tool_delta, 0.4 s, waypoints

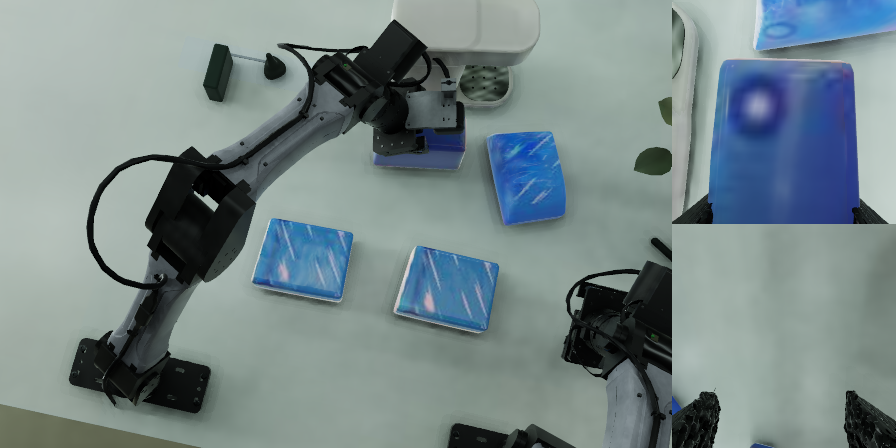R 351 1004 87, 2 96 27, -24 26 -94, 63. L 130 990 358, 56 83 -3, -4 0 -100, 48. Camera 1072, 0 98 22, 100 0 0

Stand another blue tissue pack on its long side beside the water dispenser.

R500500500500500500499 L508501501499504502457
